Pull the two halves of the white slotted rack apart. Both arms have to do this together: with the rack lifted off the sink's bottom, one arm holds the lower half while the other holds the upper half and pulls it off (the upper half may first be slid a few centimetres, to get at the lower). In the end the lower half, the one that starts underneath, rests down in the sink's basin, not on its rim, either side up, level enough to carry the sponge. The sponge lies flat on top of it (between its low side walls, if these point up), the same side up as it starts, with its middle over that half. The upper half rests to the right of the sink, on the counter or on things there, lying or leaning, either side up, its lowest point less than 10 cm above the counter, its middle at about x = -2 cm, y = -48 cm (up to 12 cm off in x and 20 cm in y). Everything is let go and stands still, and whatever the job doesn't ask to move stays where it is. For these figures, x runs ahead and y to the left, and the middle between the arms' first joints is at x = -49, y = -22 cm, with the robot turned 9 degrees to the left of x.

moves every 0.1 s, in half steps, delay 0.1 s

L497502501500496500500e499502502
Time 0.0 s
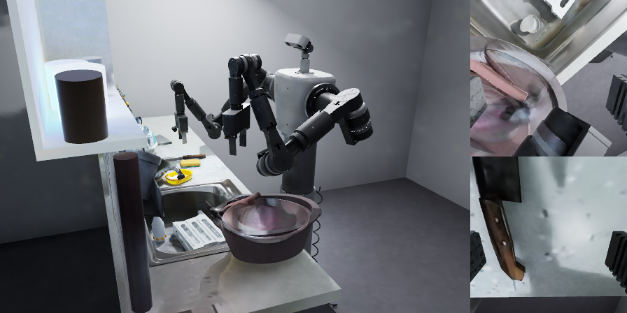C519 R428671788503600501468500595080e470664818 L501616593504600504541494591080e533618570

R505500498 L489508502502486501500e497510509
R505502498 L475514506504476501500e491516518
R504502499 L462522512506464502500e487524529
R504500499 L454528515508452503500e484532539
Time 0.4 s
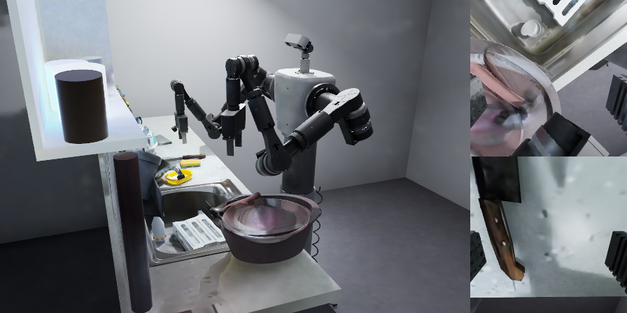C519 R428671788503600501468500595080e470664818 L496617595502600506529494596080e532619573

L446536519508444501500e481536546
L441542521509438499500e480538555
L439548523510434497500e480542563
L439554523508428496500e480542567
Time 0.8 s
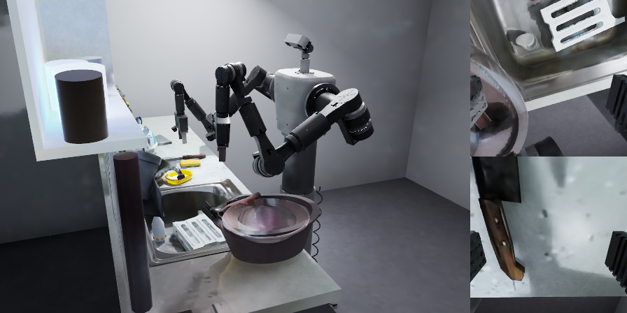C519 R428671788503600501468500595080e470664818 L484624599496599511485489598080e528626582

L441560523506426494500e483544572
L445564523505426491500e486542576
L454568522505426491500e488542576
L461570520503428491500e491540578
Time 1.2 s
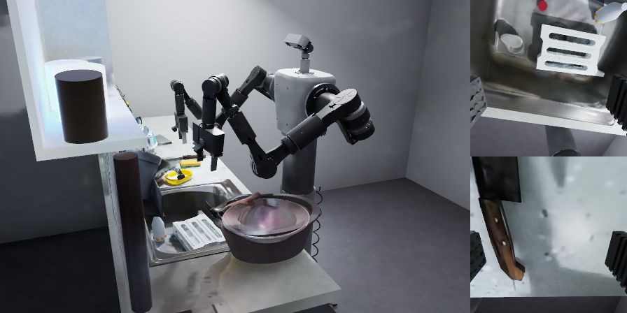C519 R428671788503600501468500595080e470664818 L471635602492599510434487574080e524633597

L469570521500430489500e494536576
L477566522498436489500e497532573
L484564520498442489500e499528568
L489558517497448490500e501524562
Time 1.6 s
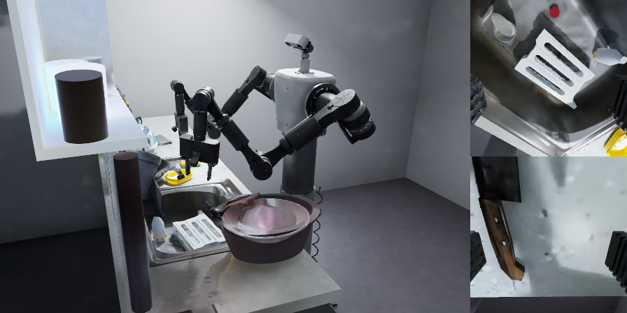C519 R428671788503600501468500595080e470664818 L463649606494600504404493527080e523640612

L496550516497456490500e503520552
L502542513496466492500e504516542
L503532510496476494500e504514531
L504522506499486496500e503508520
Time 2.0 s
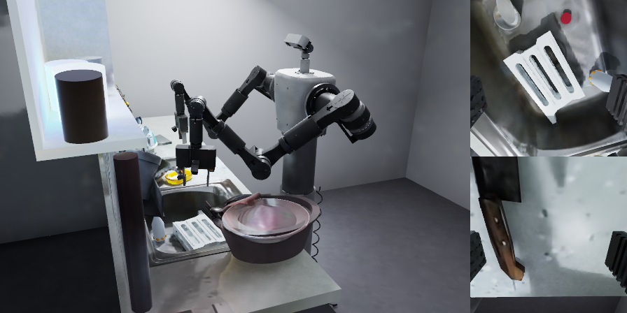C519 R428671788503600501468500595080e470664818 L461657608498600499400498501080e523643621

L506512500501494496500e501504509
L507508498
L505506498
L505506498
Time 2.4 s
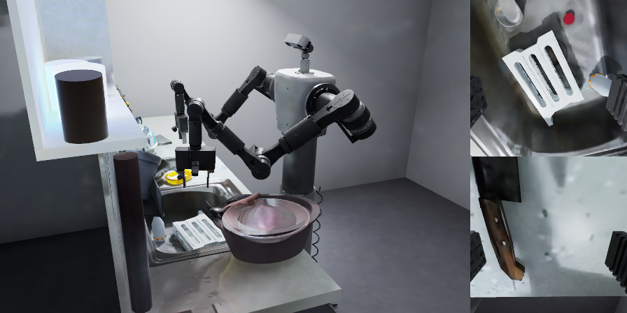C519 R428671788503600501468500595080e470664818 L461658608498600499400498499080e523644623

L505506498
L505506498
L503502499
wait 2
L504524499500494500500e509518505
L511584500502480501500e533556520
L528652499504466501500e565598538
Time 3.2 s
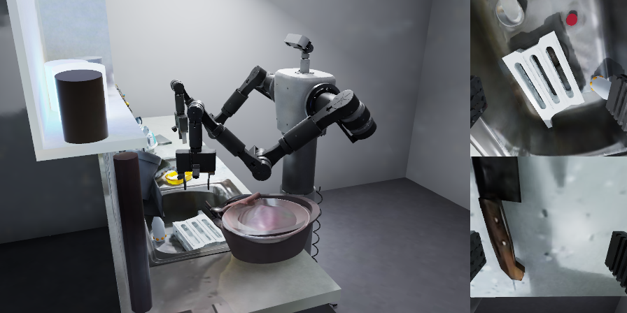C519 R428671788503600501468500595080e470664818 L462662608498600500400498494080e526647625

L554696498504456499500e592620552
L575704497501454496500e604616559
L582676497500460494500e597594554
L563616501500474494500e567558537
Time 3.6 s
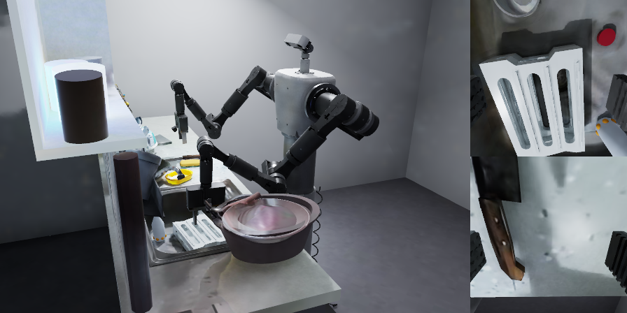C519 R428671788503600501468500595080e470664818 L472698606497600500407497464080e541667633

L531550503501490496500e530524517
L508512503
hold
hold
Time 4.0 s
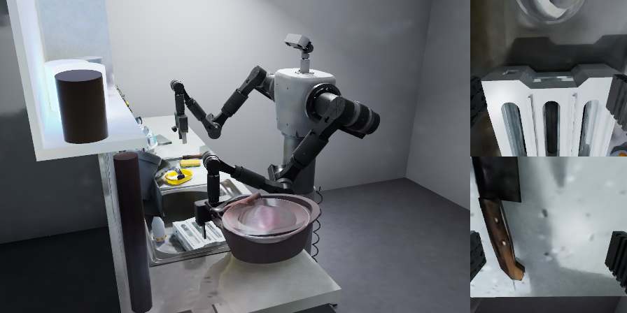C519 R428671788503600501468500595080e470664818 L477709606500600500410500456080e548674637

hold
L501510498500498500480
L500520494500498500480
L501524492500498500471e520518462
L503528492500498500477e523520453
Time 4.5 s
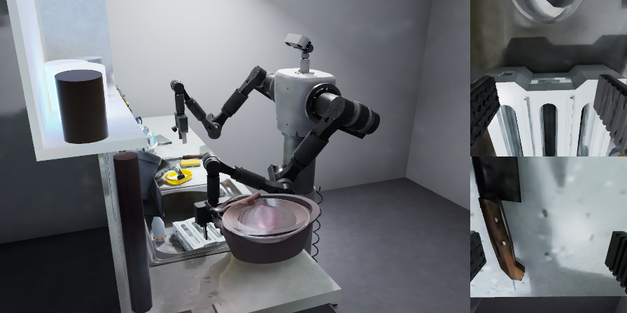C519 R428671788503600501468500595080e470664818 L477712606499600501411499454050e549675636

L505530485498500499470
L504528489498498499476
L502528494498498499477e518514462
L501528496500498500484e521514452
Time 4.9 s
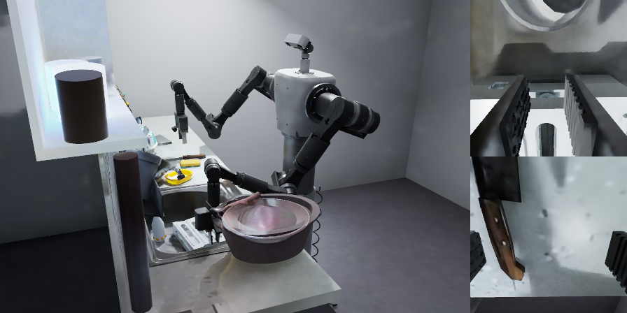C519 R428671788503600501468500595080e470664818 L477717605498600501412499453011e553677630

L506528489498500499489
L504528495499500497495
L499524504e509506474
L497516509e509504469
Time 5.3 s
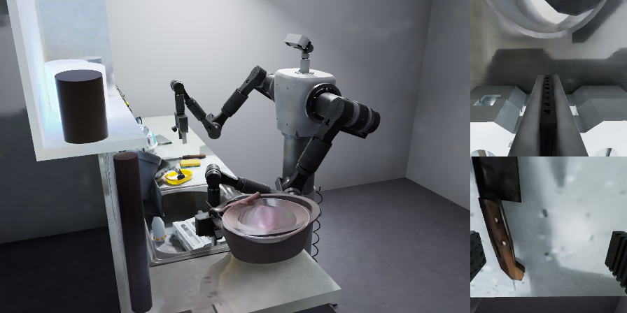C519 R428671788503600501468500595080e470664818 L477722605499600501412499453000e556679624

L495508507
L493502513
L492500516
L491500518e499498478
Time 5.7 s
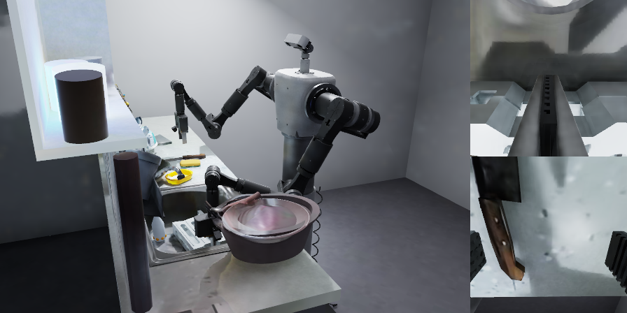C519 R428671788503600501468500595080e470664818 L476724607500600500412500453000e556679621

L489500517e502498471
L492500510
L500500500
L505500491
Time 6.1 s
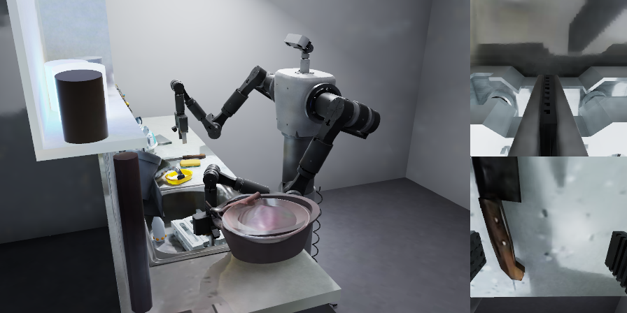C519 R428671788503600501468500595080e470664818 L475724610500600500412500453000e555679618

L494500487500500500514e501496468
L482502485500500500507e490488462
L476500479
L475500480
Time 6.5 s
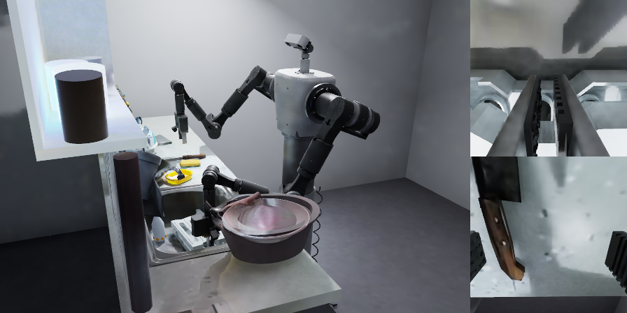C519 R428671788503600501468500595080e470664818 L473724608500600500412500453007e554677615

L476500485500500500509
L478500486500500500509
L484500490e491488478
L486498491e492488476
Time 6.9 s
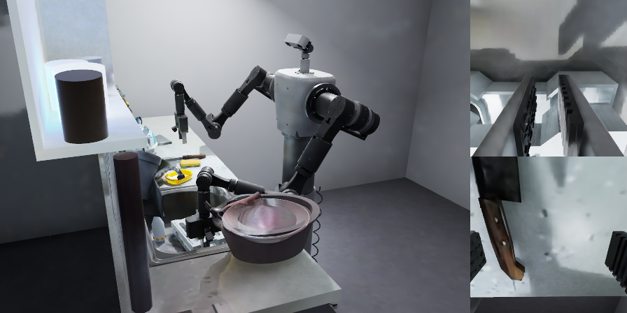C519 R428671788503600501468500595080e470664818 L468725605500600500412500453014e551674612

L486500486
L483500488
L484500490500500500509
L486498493500500500509
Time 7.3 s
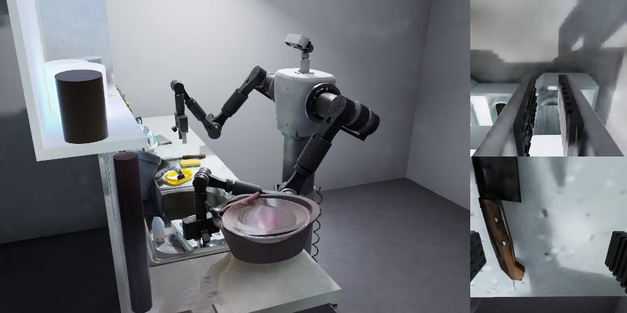C519 R428671788503600501468500595080e470664818 L465725603500600500412500453017e549672609

L487500493
L489500494
L493500495e497494484
L493498495e498492482
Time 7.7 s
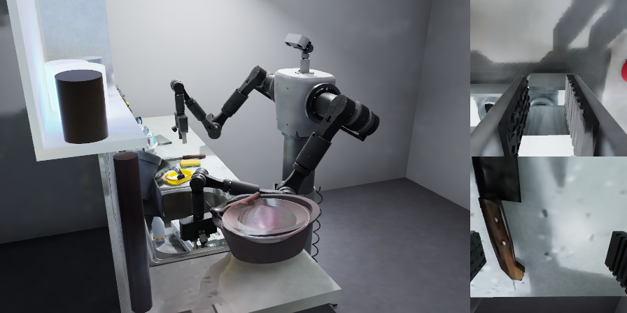C519 R428671788503600501468500595080e470664818 L462725602500600501412500453023e547670608

L493500491
L492500493
L493500495
L494500498
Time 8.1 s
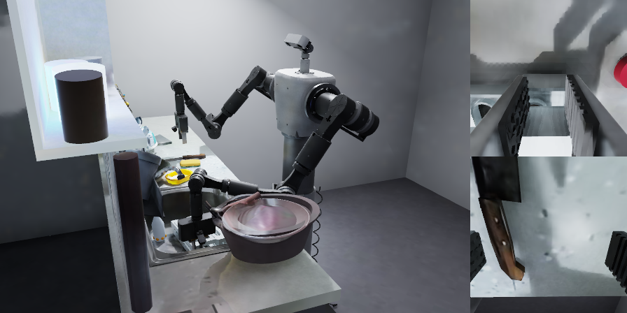C519 R428671788503600501468500595080e470664818 L461725601500600500412500453023e546668606

L494498498
L495500496
L495500496
L491494495500500500507
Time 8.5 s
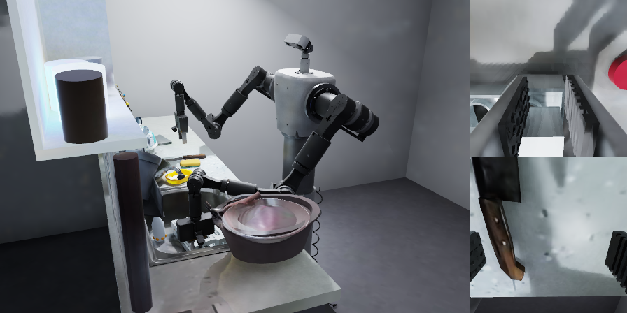C519 R428671788503600501468500595080e470664818 L460725600500600500412500453023e545667606

L487488493499500502507
L491490497e494490487
L496496499e498494489
L499500496
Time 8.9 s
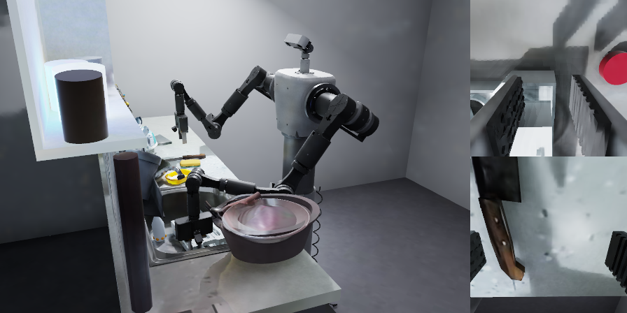C519 R428671788503600501468500595080e470664818 L459724600499600500412499453030e544666605

hold
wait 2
L498510499501500498495
L497518501500500500495
L497520501500500500494
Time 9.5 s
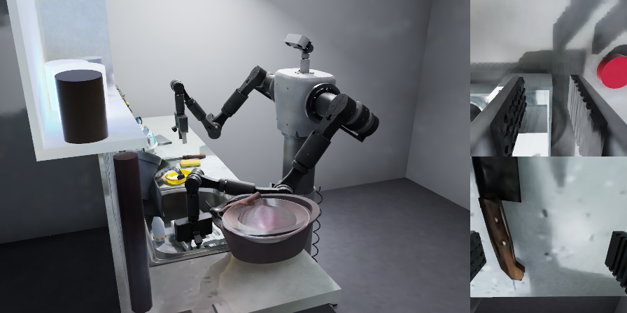C519 R428671788503600501468500595080e470664818 L458725599499600500412499453027e543665604

L497520501
L500514500
L500512500
L500516500
